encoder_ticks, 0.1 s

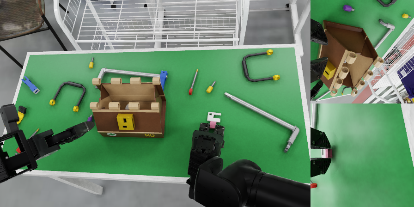R joints -57 -57 101 -119 79 8 67, 459 -204 66, 66 -11 -75, 16 99 0, 17. L joints 18 45 3 -129 115 37 38, 409 139 171, 59 -55 -59, 5 -70 71, 27. Camera 157 -198 915, 40 19 -90, 10 -98 -16
1397,1394,3199,690,2943,2144,2805,17,2251,2556,2077,582,3359,2469,2482,27

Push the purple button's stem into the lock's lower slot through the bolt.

1397,1394,3199,690,2943,2144,2805,0,2193,2591,2032,565,3363,2483,2585,27
